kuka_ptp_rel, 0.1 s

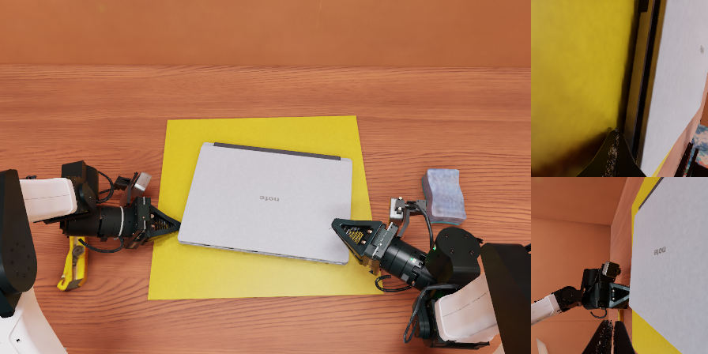R joints -1 105 12 78 -56 71, 301 -119 104, 56 81 -15, 0 -18 -98, 0. L joints 14 121 59 -33 57 7, 333 187 14, 15 -82 -54, 8 -54 84, 0. Camera 52 1 753, 47 1 -88, 1 -100 -1

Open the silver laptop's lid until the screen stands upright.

R: PTP_REL {A1 0.09, A2 0.07, A3 -0.17, A4 0.47, A5 0.44, A6 0.28}
L: PTP_REL {A1 0.32, A2 -0.61, A3 -0.11, A4 -1.20, A5 0.64, A6 -0.38}
